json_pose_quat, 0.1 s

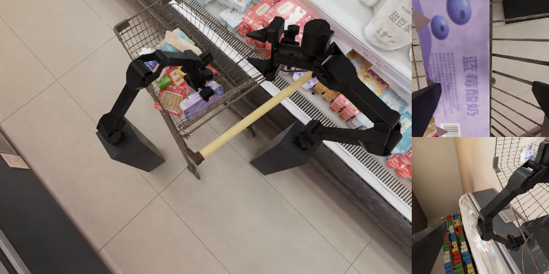R 203 -112 552, 41 85 -32, -28 -22 -94, 86. L 247 42 104, -28 -24 -93, -74 -57 37, 86. Camera -225 16 1149, 24 0 -97, 3 -100 1
{"right": {"position": [0.203, -0.112, 0.552], "rotation": [0.577, -0.775, 0.242, -0.086], "gripper": 0.086}, "left": {"position": [0.247, 0.042, 0.104], "rotation": [0.173, 0.882, -0.432, -0.072], "gripper": 0.086}}

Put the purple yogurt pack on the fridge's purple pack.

{"right": {"rotation": [0.578, -0.775, 0.241, -0.086]}, "left": {"position": [0.261, 0.051, 0.101], "rotation": [0.169, 0.884, -0.431, -0.068]}}
